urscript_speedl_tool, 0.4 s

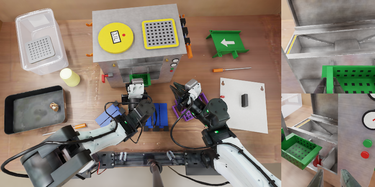R 128 608 217, -62 19 76, 78 5 63, 16. L -40 646 249, -13 26 96, 99 11 11, 5. Camera 783, -1 96 30, 100 1 0

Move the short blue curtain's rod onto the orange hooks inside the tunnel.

speedl(in_tool([0.018, 0.016, -0.028, 0.12, 0.14, -0.05]), a=5) # right
rq_move(214) # right
speedl(in_tool([0.000, -0.002, 0.000, 0.01, 0.00, 0.00]), a=5) # left
rq_move(255) # left
